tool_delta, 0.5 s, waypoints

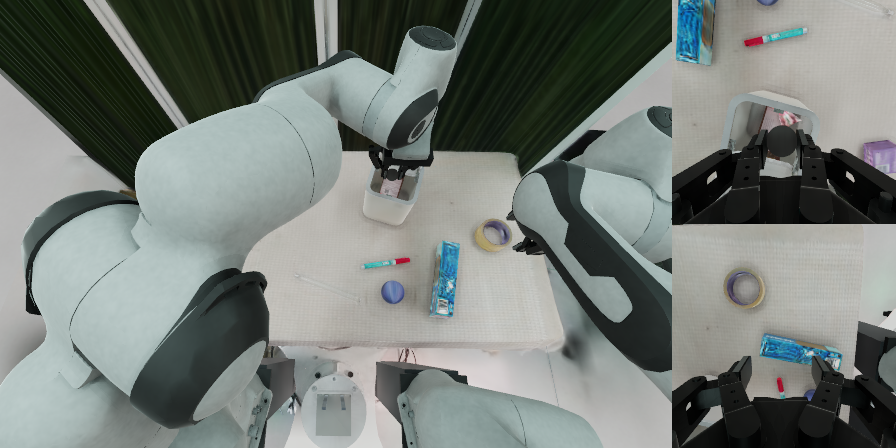R 383 594 232, 0 100 0, -3 0 -100, 60. L 137 620 395, 0 100 -4, -100 0 4, 27. Camera 873, 0 92 39, 100 0 0

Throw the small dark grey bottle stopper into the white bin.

R500500500500500500501 L485484551500496501473
